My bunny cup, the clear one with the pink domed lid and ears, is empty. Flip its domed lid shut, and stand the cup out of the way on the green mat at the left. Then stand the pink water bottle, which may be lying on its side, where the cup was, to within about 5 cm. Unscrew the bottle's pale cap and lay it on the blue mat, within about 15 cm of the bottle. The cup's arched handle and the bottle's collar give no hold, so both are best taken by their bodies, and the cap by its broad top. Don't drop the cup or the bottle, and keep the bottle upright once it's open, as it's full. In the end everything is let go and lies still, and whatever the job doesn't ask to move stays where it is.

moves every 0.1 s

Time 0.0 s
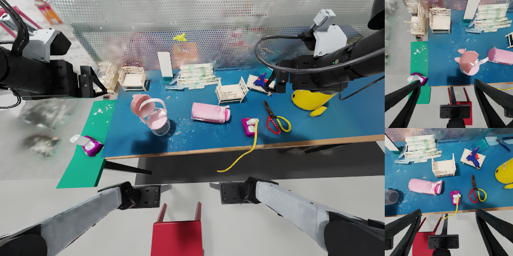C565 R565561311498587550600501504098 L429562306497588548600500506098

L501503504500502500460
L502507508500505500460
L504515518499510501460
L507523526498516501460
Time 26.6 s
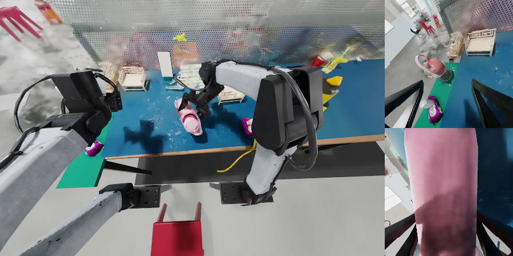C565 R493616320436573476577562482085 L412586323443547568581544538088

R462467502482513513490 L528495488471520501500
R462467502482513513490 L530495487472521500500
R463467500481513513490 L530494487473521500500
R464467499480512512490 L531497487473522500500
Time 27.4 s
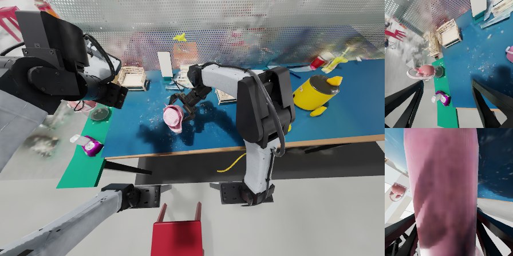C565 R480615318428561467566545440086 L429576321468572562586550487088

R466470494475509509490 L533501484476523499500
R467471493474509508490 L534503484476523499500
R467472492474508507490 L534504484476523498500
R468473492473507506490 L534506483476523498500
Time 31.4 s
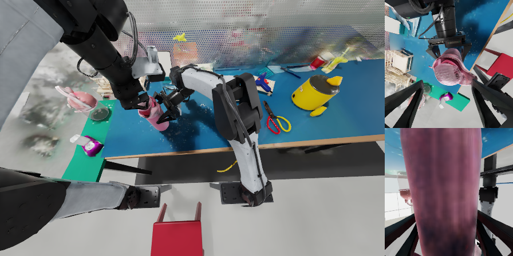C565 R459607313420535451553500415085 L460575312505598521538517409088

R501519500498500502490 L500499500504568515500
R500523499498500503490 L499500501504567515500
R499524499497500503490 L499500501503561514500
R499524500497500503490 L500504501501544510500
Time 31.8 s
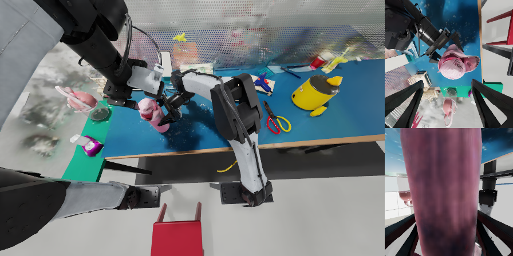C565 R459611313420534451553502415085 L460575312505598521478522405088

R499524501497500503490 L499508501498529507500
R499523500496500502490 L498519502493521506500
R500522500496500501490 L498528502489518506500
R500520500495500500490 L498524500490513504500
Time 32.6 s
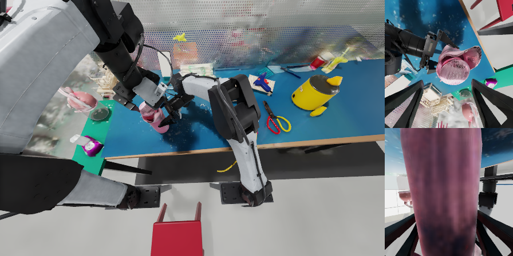C565 R459614313419531451553503415085 L460585315502600508447508415088

R501513499496500500490 L496518495493505502500
R501509500 L496515494494504502500
R500509499 L496515493494504502500
R500508499 L496514494494503502500
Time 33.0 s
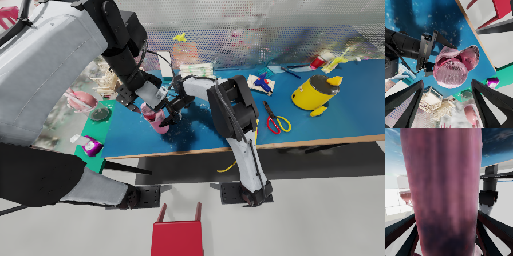C565 R459615313418528450552501415085 L460588315501600505444505417088

R501508499 L496515494494503502500
R501508500501500497490 L496515494495502502500
R501508500501500497490 L496514493495501501500
R501508500501500497490 L496511494496501501500
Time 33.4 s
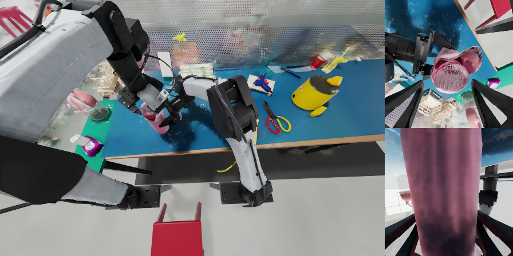C565 R459615313418528450552501415085 L460591315501600503442503419088

R501508500501500497490 L496507494496501501500
R501507500 L496506494496500501500
R501507500 L496506493496500501500
R501507500 L496506493496500501500
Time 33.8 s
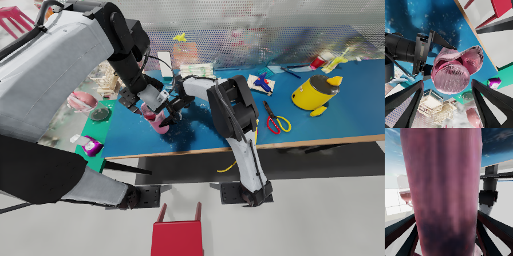C565 R459615313418528450552501415085 L460592315501600503441503419088

R501507500 L496506493496500501500
R501507500 L496504494497500501500
R501507500 L497503495
R501507500 L498501496
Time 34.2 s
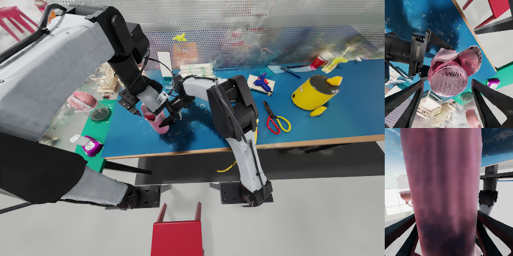C565 R459615313418528450552501415085 L459593314501600501441501419088

R501507500 L499500497
R501506500 L499499498
R501506500 L499499498
R501505500
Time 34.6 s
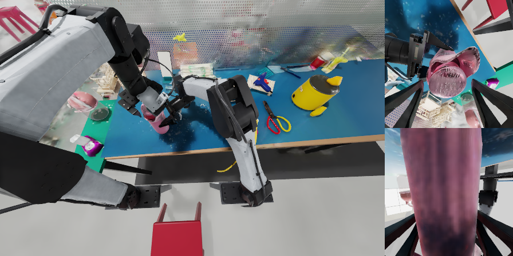C565 R459615313418528450552501415085 L459593313500600500441500419088

R500505500
R500505500
R500505500
R501505500
R501505500
R501505500
R500505500
R500505500 L500499500500500500491
R500505500 L500499500500500500491
R501505500 L500499500500500500482
R501505500 L500499501500500500482
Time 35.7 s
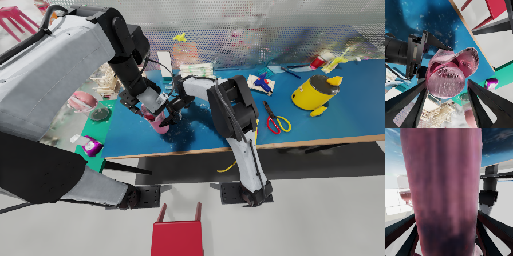C565 R459615313418528450552501415085 L459593313500600499441499419073

R500505500 L500499501500500500482
R501505500 L500499500500500500482
R501505500 L500499500500499500482
R501505500 L500499499500499500491
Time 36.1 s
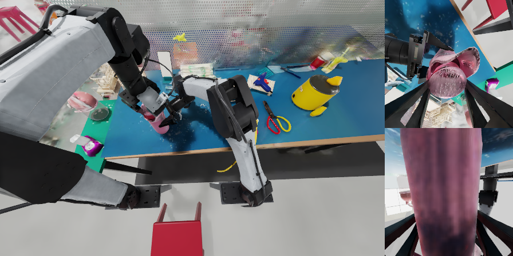C565 R459615313418528450552501415085 L459593313500600500441500419062

R501505500 L500499499500500500491
R501505500 L500498499500492500491
R501505500 L500497499500484500490
R501505500 L500497500500462500490
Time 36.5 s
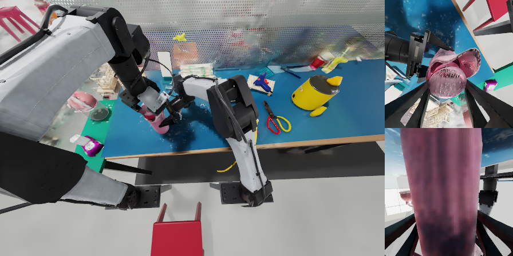C565 R459615313418528450552501415085 L459593313500600500447500415062

R501505500 L500497500500444500490
R501505500 L500497500500429500490
R501505499 L500497500500420500490
R501505500 L500497500500416500490
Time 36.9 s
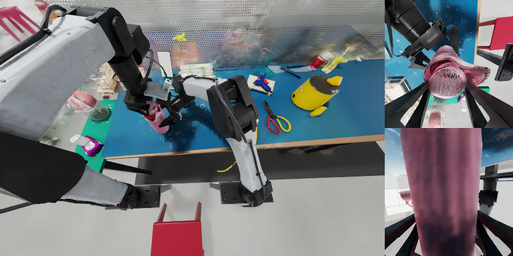C565 R459615313418528450552501415085 L460593313500600499507499400062

R501505500 L499497500500414501490
R501505500 L499497500500413501490
R501505500 L499497500500413501490
R501505500 L499498500500413501490
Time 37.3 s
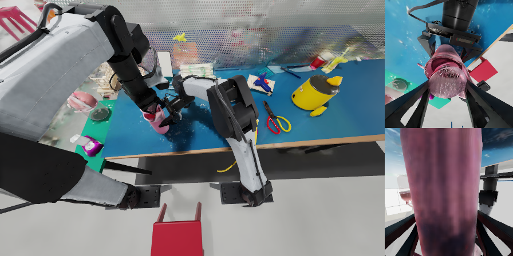C565 R459615313418528450552501415085 L460593314501600499570499429062

R501505500 L499499500500413501490
R501505500 L500500500500422500490
R501505499 L499501500499431501490
R501505499 L499500500499453501490
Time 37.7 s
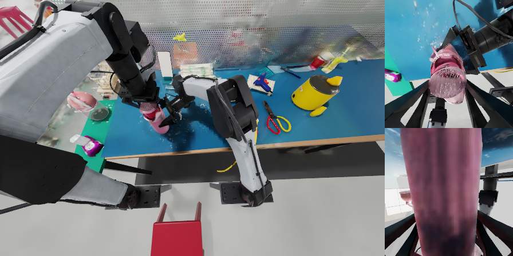C565 R459615313418528450552501415085 L460592314501600500600499502062

R501505499 L499496500499471501490
R501505499 L499492500499484501490
R501505499 L499490500499491501490
R501505499 L499496500498495501490
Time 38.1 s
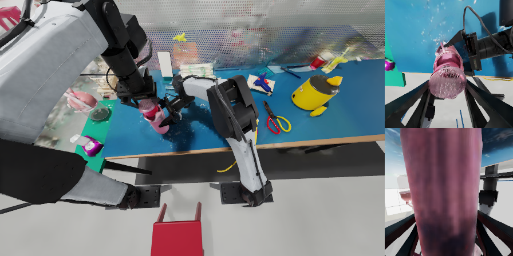C565 R459615313418528450552501415085 L460589314502600501598498518062

R501505500 L499501501498497501490
R501505499 L500504502
R501505499 L500504504
R501505500 L500503504
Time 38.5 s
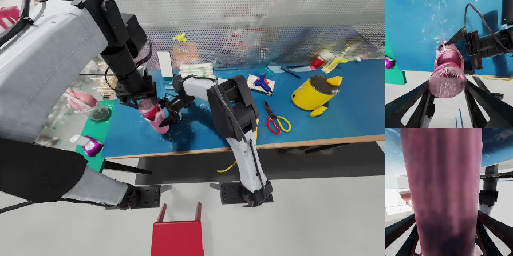C565 R459615313418528450552501415085 L460588313501600499598499520062

R501505499 L500503505
R501505499 L500503504
R501505500 L500501504
R501505499 L500501503
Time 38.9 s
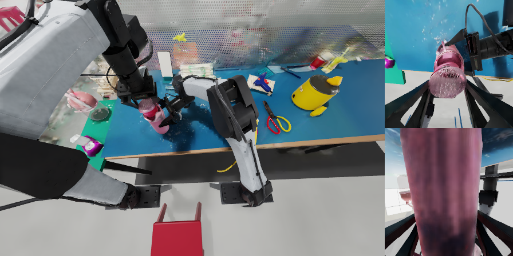C565 R459615313418528450552501415085 L460589313501600498598500521062

R501505499 L500501502
R501505499
R501505499
R501505500
R501505499
R501505499501500498514 L500496501503500500490
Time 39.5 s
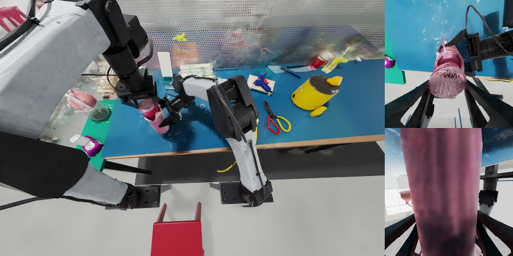C565 R459615313418528450552501415085 L459589314500600499598500521062

R501505499501500498514 L500492501504500499490
R502504500501500498513 L498481502509499498490
R501488500498501504500 L496469502513498497490
R507471507498503507500 L488463503516493497490
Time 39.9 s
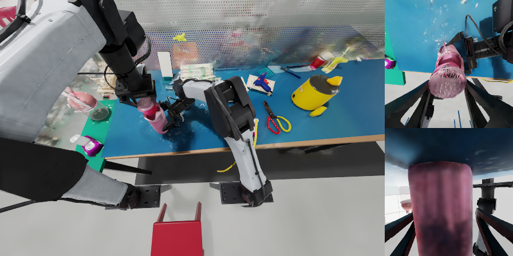C565 R460623313421536451552499415097 L459586314501600503597498523062

R516468513498506507500 L481460505517489497490
R527463518499509506500 L476472504513486497490
R537459524500512504500 L475484505509484498490
R539455526500513504500 L478493505506485498490
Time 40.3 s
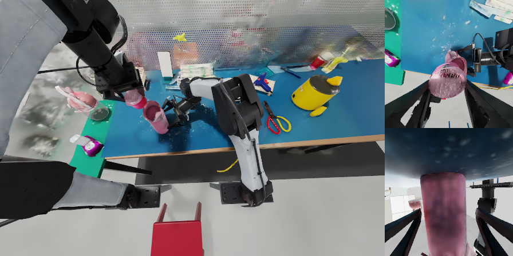C565 R467623317419537455547498412098 L451579315502599513594494535062

R537448523502512503500 L479497505505485498490
R534439517503511503500 L478499504504484498490
R533435514504510502500 L478500503504484498490
R533433510504510501500 L476502504503482498490
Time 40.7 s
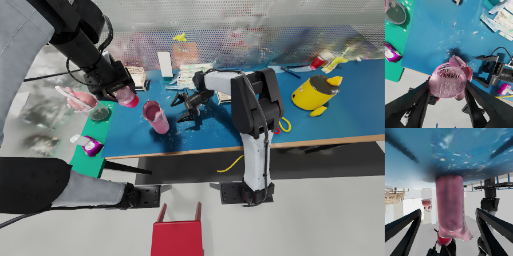C565 R481618325417546468535498406098 L443580317500599515585492552062

R535435508504510500500 L474506504502481498490
R528443503502508502500 L479505504502484498490
R520448499501506503500 L480515504500482498490
R514453496500505504500 L480524505498481497490
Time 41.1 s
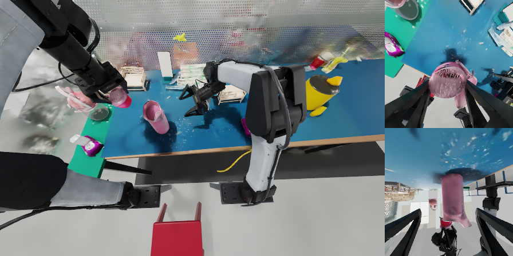C565 R490612328418552476528500404098 L436582318499599515575491565062

R508457495500504506500 L482536505496480497490
R503457495501503508500 L486542506495480497490
R500458497501502509500 L493539506496484497490
R499459497501502509500 L497539506497485498490
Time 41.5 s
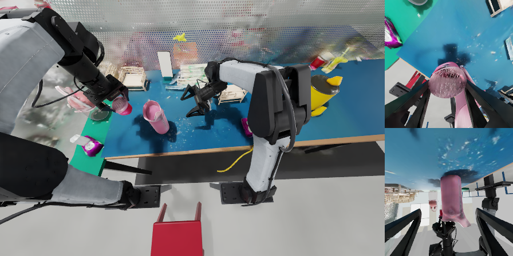C565 R492611327419554476527498404098 L430595318499600506560495580062

R499459498501502509500 L499540506497485498490
R499458498501502510500 L501543505496485498490
R498460499501502510500 L502546505497486499490
R496466499501501509500 L503546505498488499490
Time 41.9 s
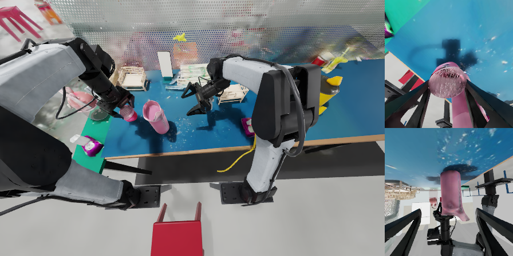C565 R493605327418552478526500403098 L430609317500600500548500588062

R495476500501501507500 L504544504499489499490
R495487500500500505500 L503544506501492500490
R497495500499500503500 L503542506501495500490
R498499501 L503536506502497500490
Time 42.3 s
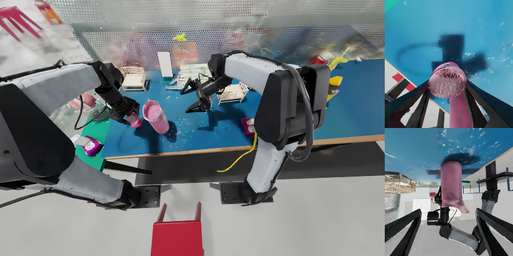C565 R492600327415548478525501403098 L430623317501600497540502592062

R498501501 L503530507503499500490
R499503501 L503525506
R500504501 L504522504
R500504501 L504518503
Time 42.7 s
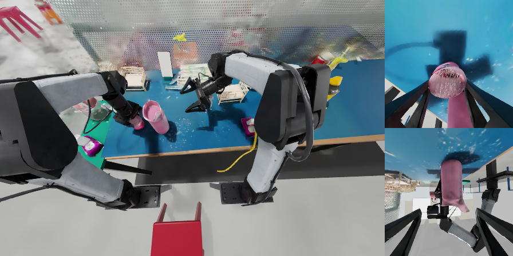C565 R491600327415547478525501403098 L430630318500600499539501592062

R500504501 L504515502
R500503501 L504513501
R500503501 L504513500
R500503501 L504514498
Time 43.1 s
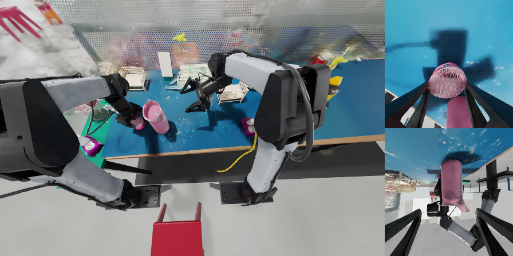C565 R491600327415547478525501403098 L430633319500600501538499592062

R500504501 L504512498
R500504501 L504511498
R500503501 L504510498
R500503501 L504508497
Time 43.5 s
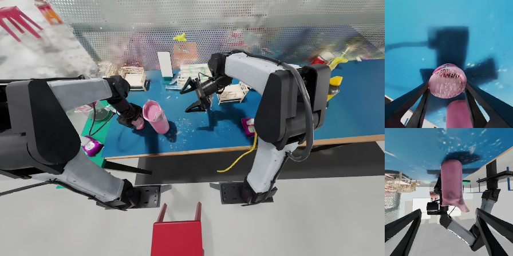C565 R491600327415547478525501403098 L430635319500600501538499592062

R500503501 L504507496
R500503500 L504505496
R500502500 L504505496
L505505496
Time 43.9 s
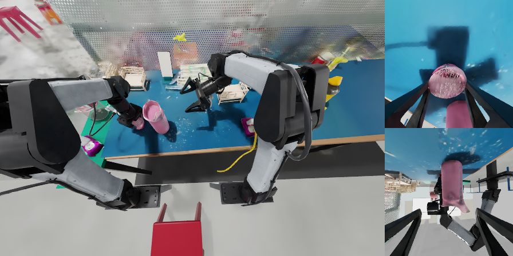C565 R491600327415547478525501403098 L430636319500600501539499592062

L505505496
L504504496
L502502498
hold
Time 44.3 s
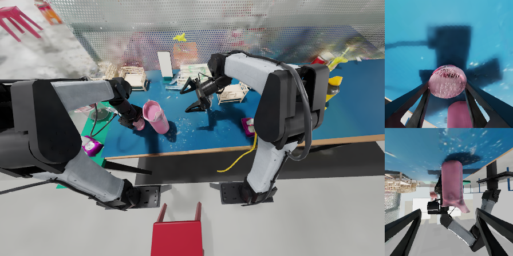C565 R491600327415548479525502403098 L431637318500600500539500592062

hold
hold
L501500500500500499526
L501500500500500499526
L501500500500500499517
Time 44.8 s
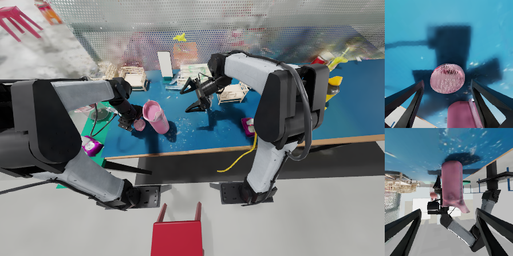C565 R491601327415548479525502403098 L431637318500600500539500592087

hold
hold
hold
L500495500
L499490500
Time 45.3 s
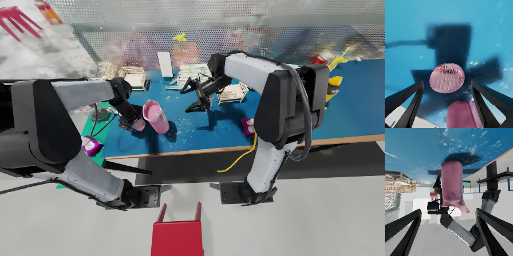C565 R491601327415548479525502403098 L431637318501600500539500592087

L498475500
L497460502500499501500
L494444504502498501500
L492434503502497501500
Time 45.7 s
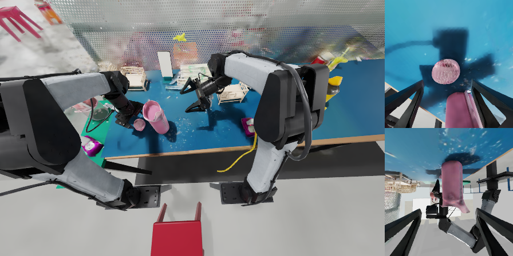C565 R491601327415548478525501403098 L431628320501600499539500592087

L489432498501496501500
L487436495500495501500
L488450491498496500500
L491461489498496500500
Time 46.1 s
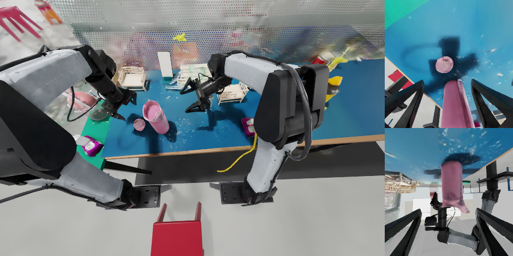C565 R491601327415548478525501403098 L428613322501600501536499593087

L495474489
L497483491
L498487494
L497487497
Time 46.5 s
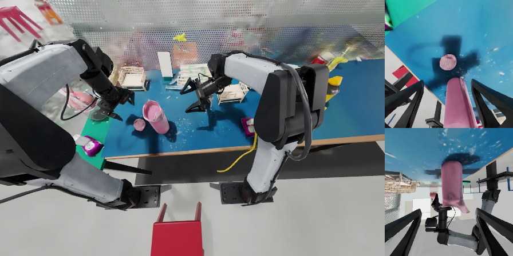C565 R491601327415548478525501403098 L428610320502600497535502594087

L497487498
L496487499503499501500
L497487500503499501500
L497490501
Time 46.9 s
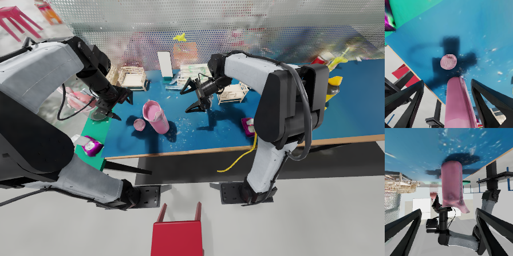C565 R491601327415548478525501403098 L427608319501600499535501594087

L499494501
hold
hold
hold
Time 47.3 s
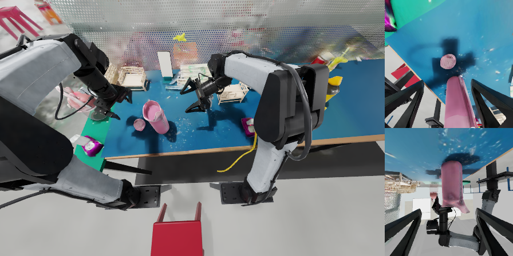C565 R491601327415548478525501403098 L427607319501600500534500594087

hold
hold
hold
hold
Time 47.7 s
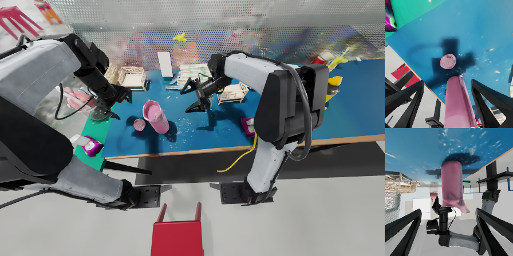C565 R491601327415548478525501403098 L427607319501600500534500594087

hold
hold
hold
hold
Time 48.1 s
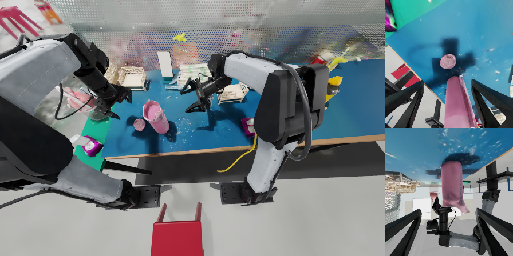C565 R491601327415548478525501403098 L427607319501600500534500594087

hold
hold
hold
hold
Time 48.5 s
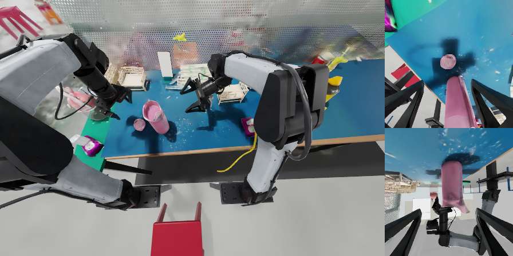C565 R491601327415548478525501403098 L427607319501600500534500594087

done
